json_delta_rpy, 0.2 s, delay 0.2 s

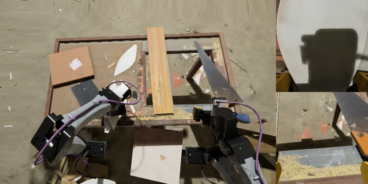R 210 -276 139, 71 0 -70, 0 -100 0, 93. L 192 182 37, 0 13 -99, 17 -98 -13, 78. Camera 32 38 898, 30 2 -95, 6 -100 0

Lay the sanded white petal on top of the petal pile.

{"left": {"position": {"x": 0.3, "y": 0.0, "z": -3.5}, "rotation": {"roll": -0.1, "pitch": -0.1, "yaw": 0.0}, "grip": 0.78}}
